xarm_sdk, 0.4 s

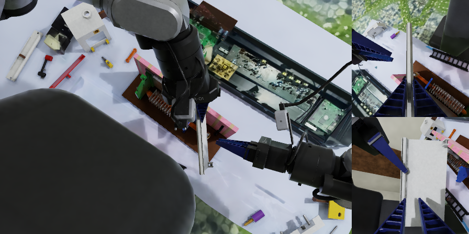R 261 -124 291, -20 95 -25, 41 -15 -90, 23. L 273 -52 305, -36 -52 -77, -53 80 -29, 13. Camera 145 -71 989, 15 10 -98, 54 -84 0
right.set_servo_cartesian([260.5, -124.2, 291.3, -105.6, -20.8, 17.6])
right.set_gripper_position(192)
left.set_servo_cartesian([273.1, -51.5, 304.9, -159.7, -34.4, -158.3])
left.set_gripper_position(103)

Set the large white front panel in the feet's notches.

right.set_servo_cartesian([257.1, -120.6, 272.7, -107.6, -27.4, 15.2])
right.set_gripper_position(201)
left.set_servo_cartesian([253.7, 7.7, 292.7, -158.4, -41.5, -145.6])
left.set_gripper_position(0)
